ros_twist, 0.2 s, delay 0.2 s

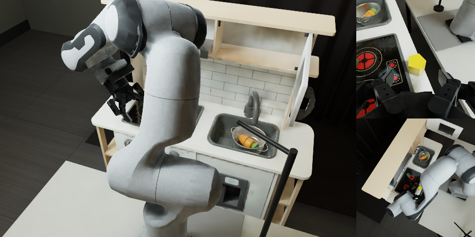R 344 244 127, -22 -69 -69, -95 31 0, 75. Camera -378 -174 822, 71 26 -66, 35 -94 0

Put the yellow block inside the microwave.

twist: {linear: {x: -0.003, y: -0.008, z: -0.009}, angular: {x: 0.00, y: 0.00, z: 0.00}}
gripper: {position: 0.075}
